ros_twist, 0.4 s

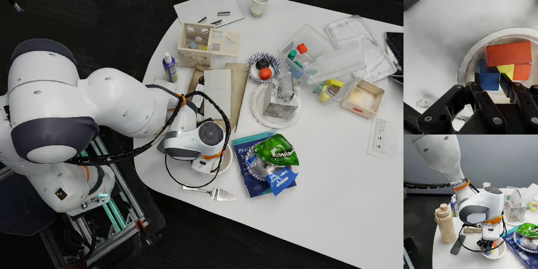R 406 -155 56, -1 0 -100, 99 -14 -1, 37. Camera 280 -306 1076, 15 23 -96, 84 -55 0

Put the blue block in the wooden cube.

twist: {linear: {x: 0.001, y: 0.000, z: -0.001}, angular: {x: 0.00, y: 0.00, z: 0.00}}
gripper: {position: 0.000}
